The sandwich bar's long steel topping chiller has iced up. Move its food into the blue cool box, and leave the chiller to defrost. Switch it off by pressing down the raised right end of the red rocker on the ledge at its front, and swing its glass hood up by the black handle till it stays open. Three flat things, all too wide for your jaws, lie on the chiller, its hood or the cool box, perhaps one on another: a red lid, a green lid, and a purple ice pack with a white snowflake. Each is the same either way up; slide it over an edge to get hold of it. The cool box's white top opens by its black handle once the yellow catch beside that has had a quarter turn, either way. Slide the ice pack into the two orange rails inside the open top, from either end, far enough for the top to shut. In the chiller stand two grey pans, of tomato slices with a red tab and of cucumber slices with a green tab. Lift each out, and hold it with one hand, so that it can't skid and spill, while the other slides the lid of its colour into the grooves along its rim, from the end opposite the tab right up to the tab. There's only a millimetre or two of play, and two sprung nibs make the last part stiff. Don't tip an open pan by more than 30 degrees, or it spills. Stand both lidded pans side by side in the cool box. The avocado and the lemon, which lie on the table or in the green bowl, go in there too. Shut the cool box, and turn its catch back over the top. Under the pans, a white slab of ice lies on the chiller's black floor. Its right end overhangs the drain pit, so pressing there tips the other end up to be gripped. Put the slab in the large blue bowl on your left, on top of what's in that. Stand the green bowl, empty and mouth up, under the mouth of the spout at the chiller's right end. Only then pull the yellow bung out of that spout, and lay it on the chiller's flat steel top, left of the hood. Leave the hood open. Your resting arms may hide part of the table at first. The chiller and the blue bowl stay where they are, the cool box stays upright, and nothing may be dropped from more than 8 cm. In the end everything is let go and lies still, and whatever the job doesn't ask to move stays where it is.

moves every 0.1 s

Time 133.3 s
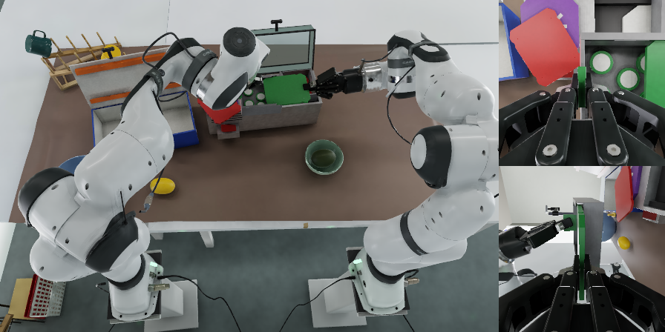C564 R542722421401507489507600503007e608655327 L493720418498593538600498510009e423657296

R475500499499499505493
R474500499499499504493
R474499500499499503493
R475499500
R478499501
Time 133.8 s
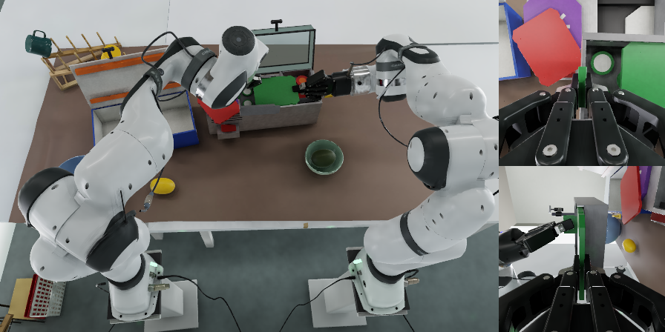C564 R534722420401505489505600503007e606655327 L492720418497593537599499511009e423657296

R477498500 L504500498
R476497499 L507500497
R477497499 L507500497
R483497500 L506500497
R485497501 L504500498
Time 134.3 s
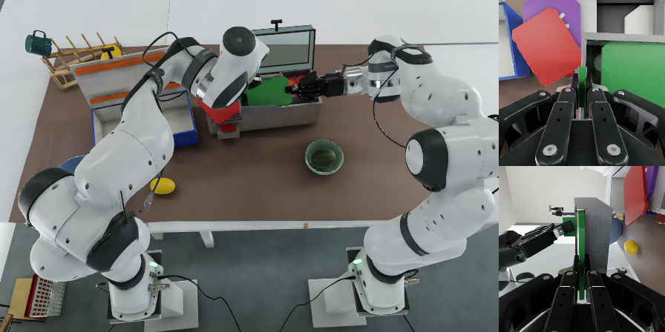C564 R529722419401504488504600503007e605655327 L493720418497593537599499510009e423657296

R486498502 L503500499
R485497502 L502500499
R482497501 L502500499
R480498501 L502500499
R479498501 L503500499
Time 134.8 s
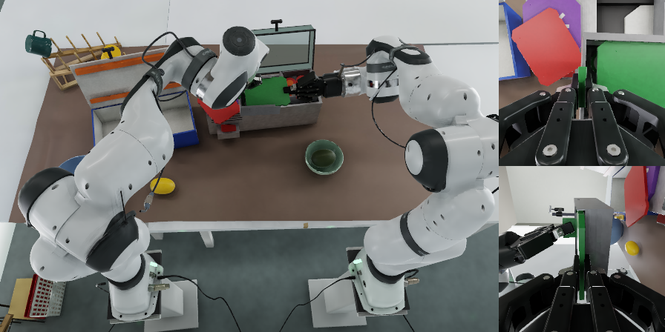C564 R527722419401504489504600503007e605655327 L493720418497593537599499510009e423657296

R481498501 L503500499
R486498501 L502500499
R492498503
R493498503
R493498503
R493498503
R493498503
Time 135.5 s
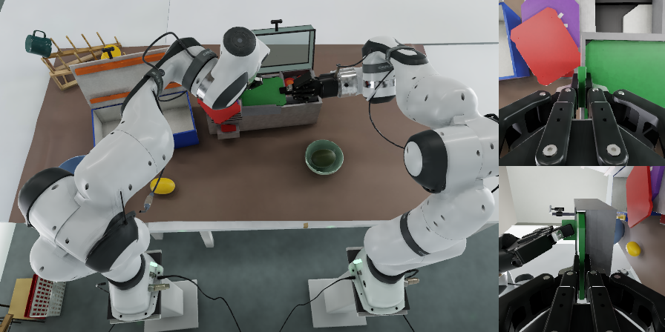C564 R524722419401504489504600503007e604655327 L493720418498593537600499510009e423657296

R493498503
R494498502
R495498502 L502501499
R495498502 L502501499
R495498502 L502501499
R495498502 L502501499
R495498502 L502501499
R495498502 L502501499
R495498502 L502501499
R495498502 L502501499
R495498502 L502501499
R495498502499499501517 L502501499
R495498502499499501517 L502501499
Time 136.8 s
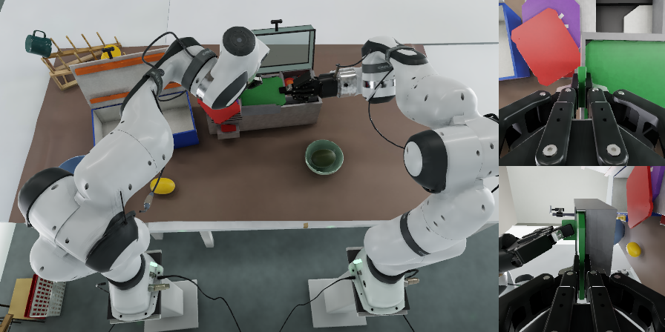C564 R524722419401504489504600503013e604655327 L493720418498593537599499510009e423657296

R495498502499499501517 L502501499
R495498501499499501505
R495498501
R495498501
R495497501
R496497501
R496497501
R496497501
R496497501
R496497501
R496497501
R496497501
R496497501
R504497502
R513497503
R524497504
R535497504
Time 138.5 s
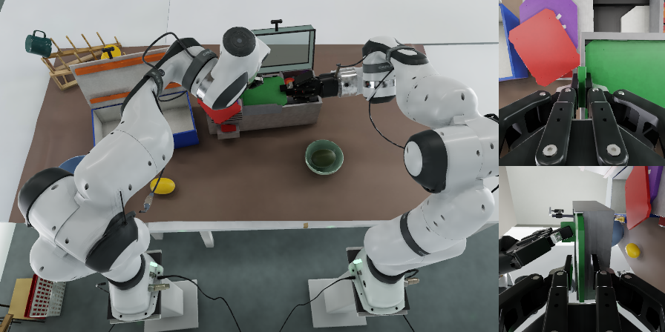C564 R525722420401504490504600503024e605655327 L494719418499593538600497509009e423657296

R540502503499500501508 L498502499
R543508502499502501508 L494503500
R524516498499505501507 L482505501499495502491
R504521493500507501500 L474506501499492502491
R486524491500509502500 L469507500499489502491
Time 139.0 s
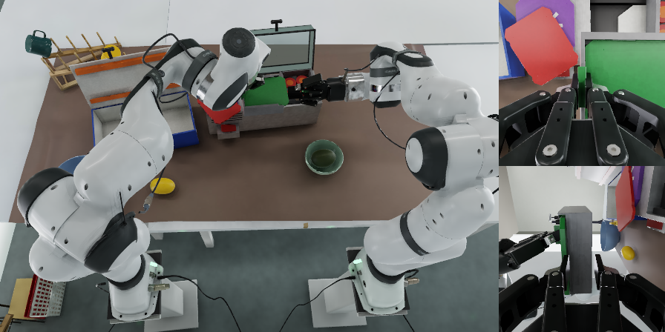C564 R530728421400503496503600501032e605655328 L494720418500593537599496511009e423657296

R475523492500512502500 L460508497500485503491
R471522491500513502500 L453508493500482503491
R471521491501513502500 L447507491501480504491
R485510494501510501500 L455504490502485504491
R487509495501510501500 L454503489502484504491
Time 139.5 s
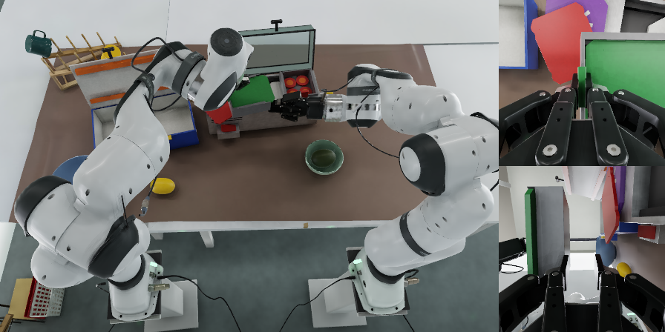C564 R516740417400503509503600500032e601656327 L483723418494594535596496527009e423657293

R485509498501511502500 L453504488502482504491
R478512497502513502500 L448505488502480504491
R485508497502510502500 L456504489502484504491
R483510497502510502500 L453505489502483504491
R482511502502511502500 L449506489502481504491
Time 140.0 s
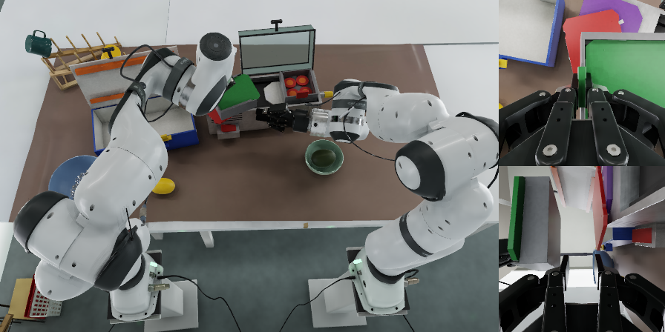C564 R506747414402503522503600499032e598656327 L471725416488593533590496544009e425659287

R480513503502512502500 L446506489501480504491
R478515504501510502500 L441507488501479504491
R480514507501508503500 L439507488501478503491
R485511511502507503500 L443506487501479503491
R488508516502505503500 L442507486501478504491
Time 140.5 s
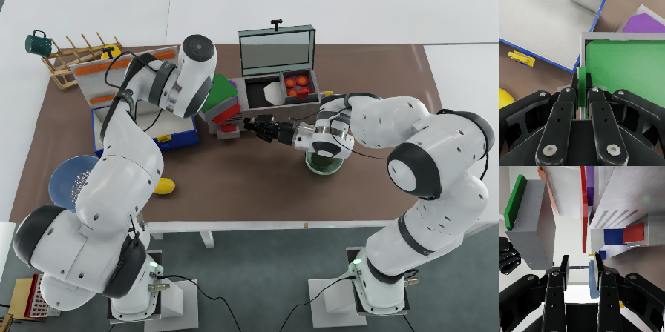C564 R496754411405503531502600498032e594657329 L455729415481594529578496563009e426660282

R489506520502504502500 L441507486501477504491
R490503522502503502500 L444506486501479504491
R494498522503503502500 L442506486501478504491
R498495520503502503500 L441507485501478504491
R501492519503502503500 L445506485501479504491
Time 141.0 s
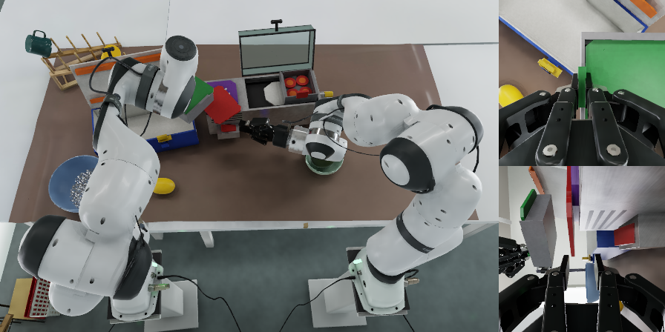C564 R492758412405503532503600498032e592659333 L438732413474594523560497580009e429662280

R502490518502502503500 L444506484501478504491
R503489518503502503500 L443506484501478504491
R503489517503502503500 L445505484501479504491
R504491516502502503500 L443506484500478504491
R504494512501502502500 L442506483500478504491
